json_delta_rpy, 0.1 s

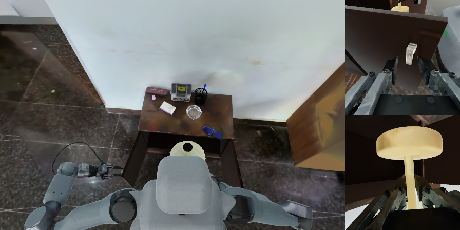R 307 -47 -82, 71 62 -33, -67 74 -5, 15. L 226 348 -77, 11 -89 -44, -99 -11 -2, 36. Camera -95 28 1207, 49 1 -87, 1 -100 -1

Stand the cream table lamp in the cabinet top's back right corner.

{"right": {"position": {"x": 9.6, "y": -2.2, "z": 20.4}, "rotation": {"roll": 0.0, "pitch": 0.3, "yaw": 1.3}, "grip": 0.00}, "left": {"grip": 0.36}}
